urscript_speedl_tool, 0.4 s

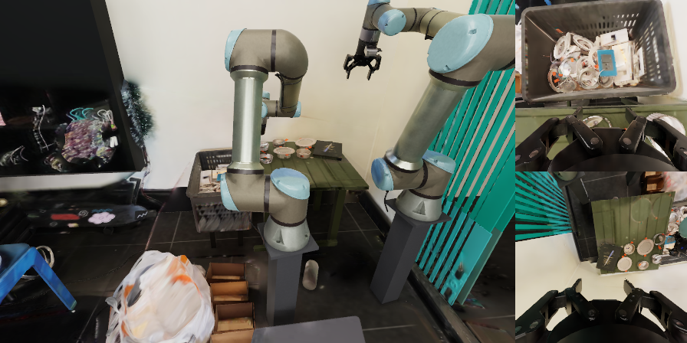R 459 182 1206, 2 95 31, -100 0 8, 88. L -13 567 1221, -12 99 0, 0 0 100, 88. Camera 603, 0 49 87, 100 0 0

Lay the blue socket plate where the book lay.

speedl(in_tool([0.000, 0.000, 0.000, 0.00, 0.00, 0.00]), a=5) # right
rq_move(0) # right
speedl(in_tool([0.313, 0.037, 0.318, 0.00, -0.26, -0.19]), a=5) # left
rq_move(0) # left
